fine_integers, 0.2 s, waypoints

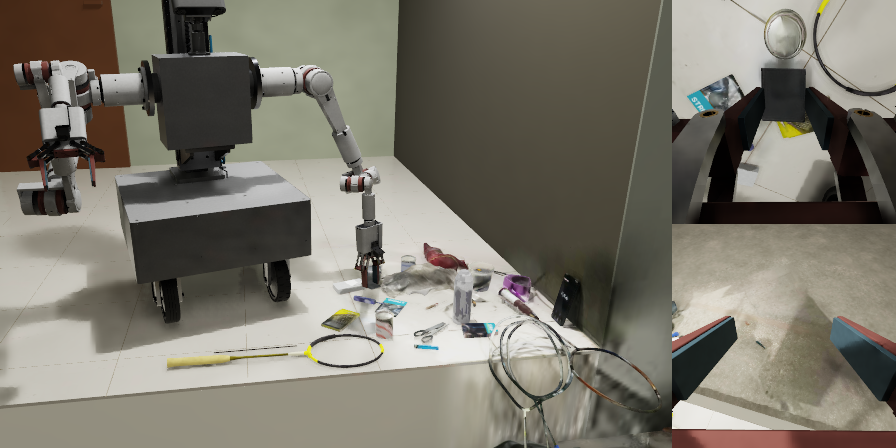R 723 -405 645, 77 -1 -64, -1 -100 1, 78. L 451 408 163, 5 2 -100, 29 -96 0, 37. Base. Camera 1968 -372 977, -86 38 -34, 40 92 0
72315,-40486,64450,28312,-137,13371,7820,45065,40824,16290,-30955,-4596,-883,3721,0,0,0

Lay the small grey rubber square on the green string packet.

72320,-40464,64458,28317,-109,13359,7820,44984,41144,15971,-30992,-4857,-959,2442,-2,0,-7
